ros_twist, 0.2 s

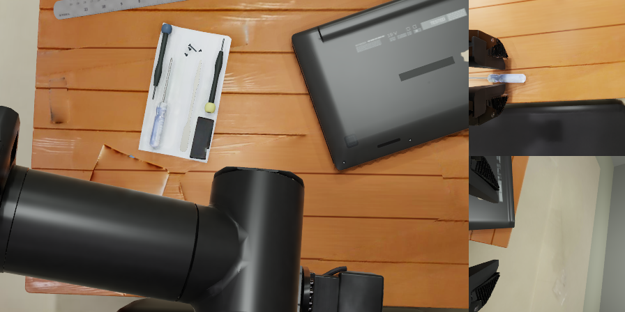R 493 -345 183, 81 20 -56, 25 -97 3, 82. L 220 21 21, 1 0 -100, -100 8 -1, 23. Camera 284 -1 836, 10 7 -99, 2 -100 -7

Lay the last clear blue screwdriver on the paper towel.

right_twist: {linear: {x: 0.000, y: 0.000, z: 0.000}, angular: {x: 0.00, y: 0.00, z: 0.00}}
right_gripper: {position: 0.082}
left_twist: {linear: {x: 0.000, y: -0.001, z: -0.002}, angular: {x: 0.00, y: 0.00, z: 0.00}}
left_gripper: {position: 0.024}
